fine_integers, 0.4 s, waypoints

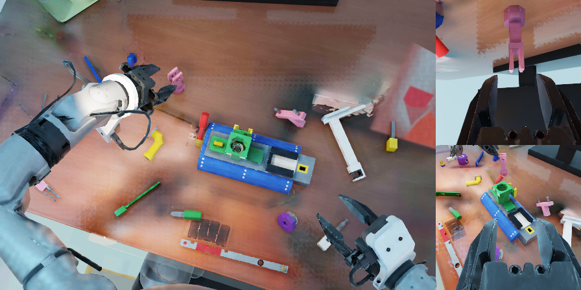R 222 -135 182, 54 77 -34, 82 -57 0, 39. L 378 175 92, 61 -37 -70, 53 85 0, 40. Camera 97 3 961, 22 6 -97, 26 -96 0
22228,-13508,18244,-19657,-10213,-13727,3906,37810,17496,9163,6482,22759,-2674,3957

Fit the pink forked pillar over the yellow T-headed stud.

22215,-13505,18233,-19663,-10207,-13715,4034,40111,16163,6516,6629,22693,-2725,3826
